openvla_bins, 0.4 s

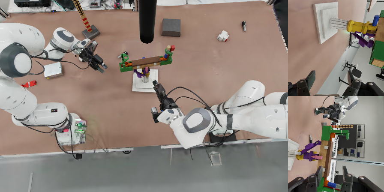R 60 -57 830, -41 -77 49, -16 -48 -87, 44. L -260 -173 1060, 74 61 26, 50 -25 -83, 69. Camera 1164, 0 -29 -96

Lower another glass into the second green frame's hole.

128 128 128 128 128 128 134 71 95 176 136 74 128 208
